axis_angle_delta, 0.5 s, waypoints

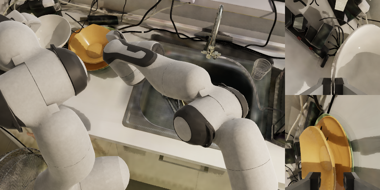R 574 347 297, 29 69 -67, -33 -58 -74, 30. L 447 628 431, 41 -25 -88, 74 -47 48, 4. Camera -144 44 1415, 44 11 -89, 25 -97 0

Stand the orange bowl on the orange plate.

right position: -4.7 -7.2 4.1; rotation: -0.85 0.19 0.49 6.6; gripper: 3.4
left position: -0.9 -7.3 -0.7; rotation: -0.30 0.13 0.95 7.1; gripper: 0.0
